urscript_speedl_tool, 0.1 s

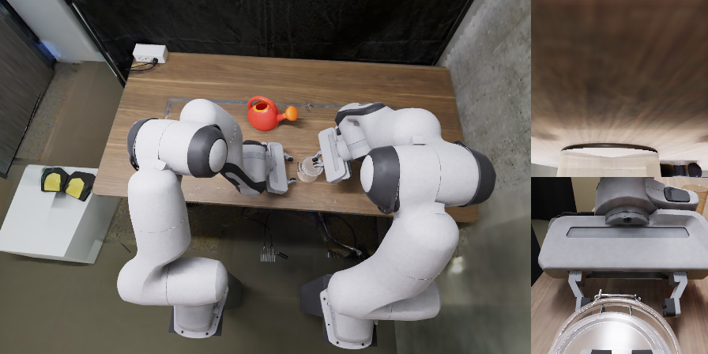R 184 1005 479, -76 64 -8, -10 0 100, 10. L 99 1069 477, 89 44 8, -9 0 100, 78. Camera 1100, 0 92 38, 100 0 0

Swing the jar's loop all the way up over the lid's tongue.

speedl(in_tool([-0.001, -0.004, -0.001, 0.00, 0.00, 0.00]), a=5) # right
rq_move(217) # right
speedl(in_tool([0.000, 0.000, 0.000, 0.00, 0.00, 0.00]), a=5) # left
rq_move(1) # left
